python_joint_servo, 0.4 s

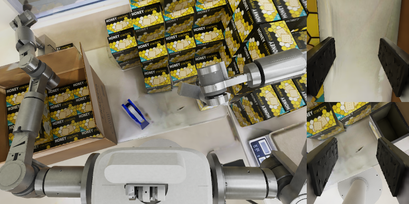R joints 35 81 -2 -115 98 84 120, 347 -168 373, 42 2 -91, -21 -97 -12, 40. L joints -165 -83 165 21 -94 86 102, 608 541 124, -12 -27 -96, -94 -29 20, 45. Camera 52 -37 1179, 29 5 -95, 0 -100 -5
right.servo_j([0.603, 1.422, -0.031, -2.014, 1.715, 1.472, 2.091])
right.gripper.move(0.040)
left.servo_j([-2.884, -1.452, 2.887, 0.360, -1.633, 1.497, 1.778])
left.gripper.move(0.045)

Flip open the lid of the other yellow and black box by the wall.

left.servo_j([-2.884, -1.457, 2.890, 0.371, -1.632, 1.483, 1.812])
